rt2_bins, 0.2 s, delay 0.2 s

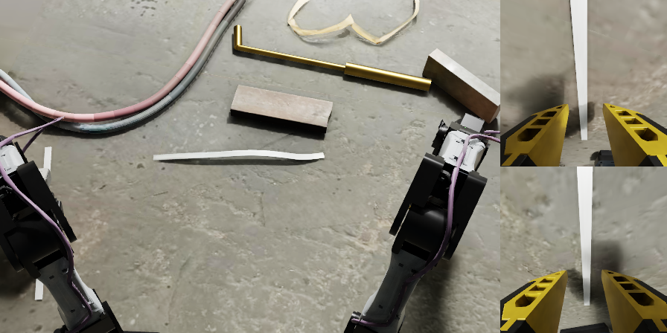R 292 -374 36, -4 2 -100, -42 -91 0, 46. L 229 391 33, -4 -3 -100, 14 -99 2, 46. Camera -331 -41 1246, 51 2 -86, 4 -100 0

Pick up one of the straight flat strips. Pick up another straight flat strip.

0 128 128 124 128 128 127 132 128 128 124 128 128 128 132
